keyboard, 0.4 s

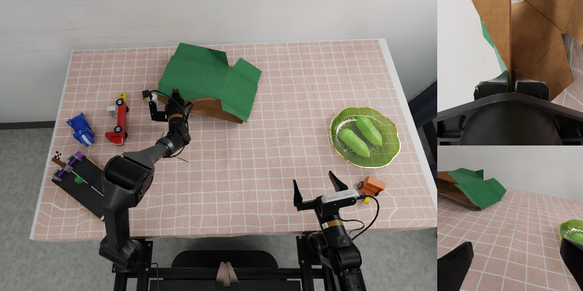R 267 769 196, -15 25 96, 96 -18 20, 100. L -174 819 531, -13 30 94, -10 94 -32, 3. Camera 915, -2 93 37, 100 2 0

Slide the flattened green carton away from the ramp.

L> d23 w42 q10 x3
